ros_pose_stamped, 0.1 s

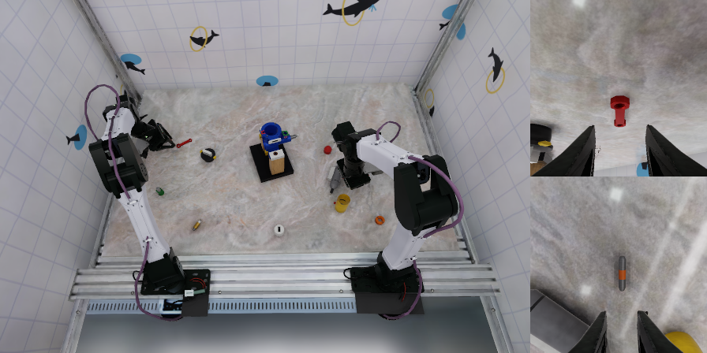R 302 -241 47, 6 -15 -99, -95 -32 -1, 21. L 487 387 43, 25 -43 -87, 86 51 0, 33. Camera -174 2 945, 49 4 -87, 0 -100 -4
right_pose: {position: {x: 0.3018, y: -0.2413, z: 0.0468}, orientation: {x: 0.811, y: -0.580, z: 0.069, w: 0.043}}
right_gripper: {position: 0.0209}
left_pose: {position: {x: 0.4873, y: 0.3870, z: 0.0431}, orientation: {x: 0.479, y: 0.840, z: -0.127, w: 0.222}}
left_gripper: {position: 0.0334}

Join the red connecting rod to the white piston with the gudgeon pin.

right_pose: {position: {x: 0.3036, y: -0.2415, z: 0.0455}, orientation: {x: 0.810, y: -0.580, z: 0.069, w: 0.043}}
right_gripper: {position: 0.0197}
left_pose: {position: {x: 0.4883, y: 0.3869, z: 0.0450}, orientation: {x: 0.480, y: 0.839, z: -0.126, w: 0.225}}
left_gripper: {position: 0.0326}
